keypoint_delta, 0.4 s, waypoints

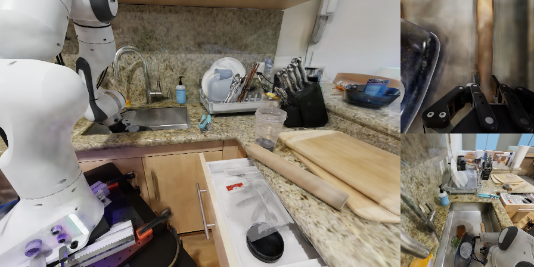R -383 491 781, 33 94 5, 16 0 -99, 26. Camera 508, 0 46 89, 100 0 0

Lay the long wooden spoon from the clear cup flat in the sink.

R500498499504500475496499525
